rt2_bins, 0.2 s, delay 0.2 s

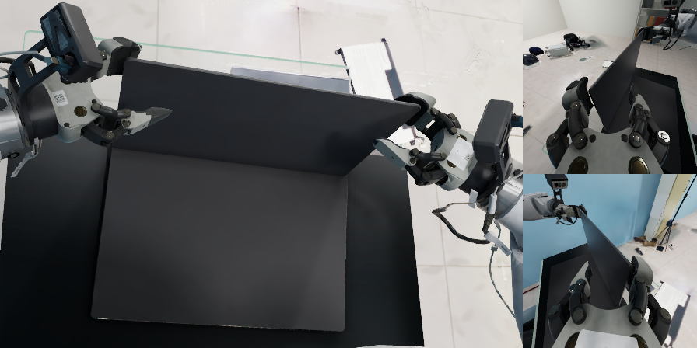R 408 -161 232, 52 85 -11, 85 -53 -5, 65. L 432 142 235, 39 -92 -11, -92 -40 4, 66. Camera 140 205 865, 28 -28 -92, -4 -96 28

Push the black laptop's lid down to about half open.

0 109 129 124 123 107 136 122 109 130 124 131 105 120 129
